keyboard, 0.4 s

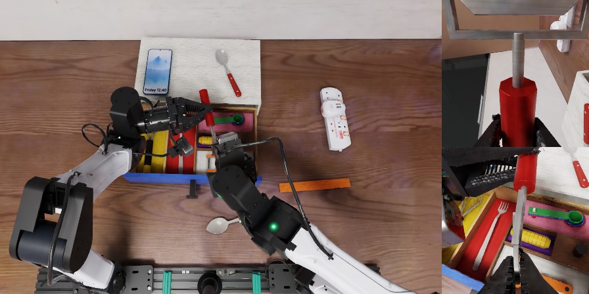R 1 657 205, -34 54 77, 93 5 37, 3. L -32 654 316, 97 8 23, -11 99 9, 20. Camera 866, 1 95 32, 100 -1 0

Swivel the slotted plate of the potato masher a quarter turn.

R> a1 s1 x3 L> d1 f1 x20
